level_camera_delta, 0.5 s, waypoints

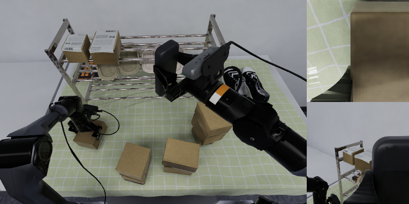R 27 265 302, -69 -1 73, 73 0 69, 62. L -320 699 314, -3 99 -12, 97 0 -24, 89. Camera 749, -3 82 58, 100 3 0

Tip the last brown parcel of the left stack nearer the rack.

R500501500500499500459 L511450518542499497498
